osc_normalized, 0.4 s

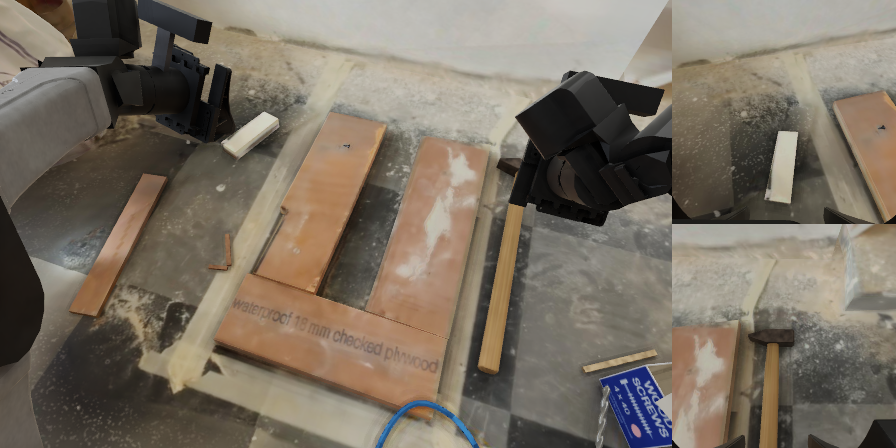R 423 -123 102, 66 -22 -72, -32 -95 -1, 55. L 577 332 106, 68 -43 -59, -54 -84 0, 64. Camera 71 154 585, 55 -1 -83, -1 -100 0

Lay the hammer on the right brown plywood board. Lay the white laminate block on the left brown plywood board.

[0.018, 0.053, -0.046, 0.004, 0.000, -0.017, -0.48, 0.049, -0.006, -0.040, -0.004, -0.009, -0.022, -0.74]
